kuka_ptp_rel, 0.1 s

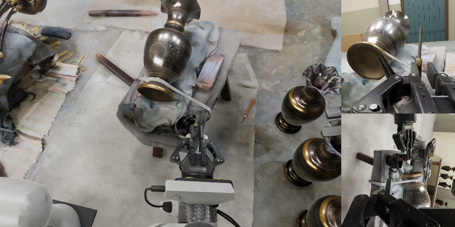R joints -12 -19 -25 -141 38 77 -51, 300 -302 470, -12 90 -42, -9 41 91, 86. L joints 9 -75 -105 -151 31 139 55, 292 -50 353, 98 18 10, 20 -97 -12, 19. Camera 3 -46 899, 51 11 -86, 22 -98 0

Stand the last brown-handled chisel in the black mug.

R: GRIP(84.8)
L: PTP_REL {A1 -2.05, A2 0.69, A3 1.37, A4 -0.46, A5 0.08, A6 -0.61, A7 0.88}
L: GRIP(19.5)
